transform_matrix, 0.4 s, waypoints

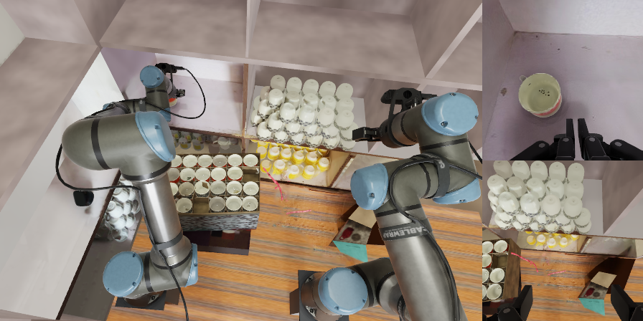R 376 -370 408, 46 -1 -89, 0 -100 1, 88. L 761 327 117, 54 0 -84, 1 -100 1, 8. Camera -102 -25 1056, 51 3 -86, 7 -100 1
right matrix: 0.887 0.002 0.462 0.376 0.009 -1.000 -0.011 -0.370 0.462 0.014 -0.887 0.408; gripper: 0.088
left matrix: 0.844 0.010 0.537 0.761 0.014 -1.000 -0.004 0.327 0.537 0.010 -0.844 0.117; gripper: 0.008

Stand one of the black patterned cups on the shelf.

left matrix: 0.872 0.008 0.489 0.667 0.015 -1.000 -0.011 0.144 0.488 0.017 -0.872 0.051; gripper: 0.009
